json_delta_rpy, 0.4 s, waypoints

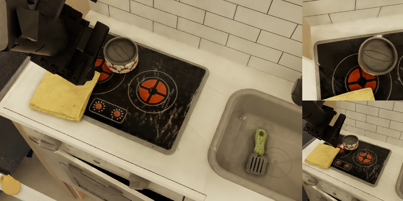R 362 102 131, 56 -9 -82, -15 -99 0, 74. Camera 92 -169 675, 43 19 -88, 41 -91 0

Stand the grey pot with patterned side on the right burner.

{"arm": {"position": {"x": 52.8, "y": -50.1, "z": -5.9}, "rotation": {"roll": -0.4, "pitch": -1.9, "yaw": 13.6}}}
